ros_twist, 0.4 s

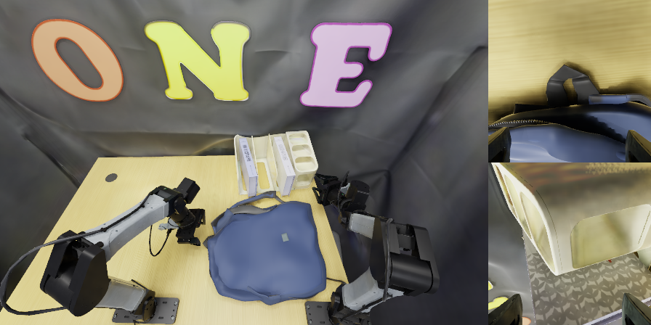R 434 -305 138, 86 43 -28, -30 0 -95, 66. L 224 161 92, -4 -30 -95, 100 -9 -1, 77. Camera -79 -8 816, 67 1 -74, 2 -100 0

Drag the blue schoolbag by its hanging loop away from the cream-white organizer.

right_twist: {linear: {x: 0.000, y: 0.000, z: 0.000}, angular: {x: 0.00, y: 0.00, z: 0.00}}
right_gripper: {position: 0.066}
left_twist: {linear: {x: -0.001, y: -0.031, z: -0.088}, angular: {x: 0.00, y: 0.02, z: 0.01}}
left_gripper: {position: 0.078}
